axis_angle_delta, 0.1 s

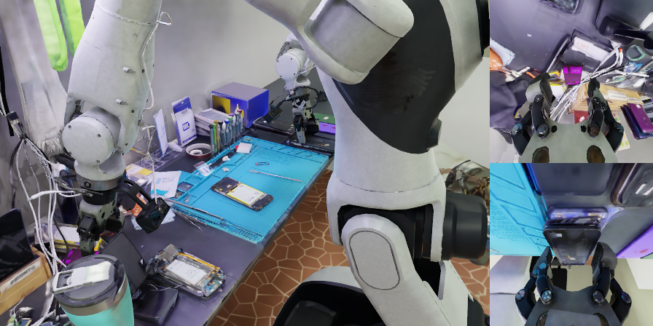R 231 -257 28, -26 1 -97, 1 -100 -1, 79. L 386 463 65, 20 8 -98, -36 93 1, 66. Camera -136 791 549, 44 -75 -49, -87 -50 0

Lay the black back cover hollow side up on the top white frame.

right position: 0.0 0.0 0.0; gripper: 6.5
left position: 0.6 0.6 -1.6; rotation: 0.13 -0.99 -0.02 1.6; gripper: 6.6
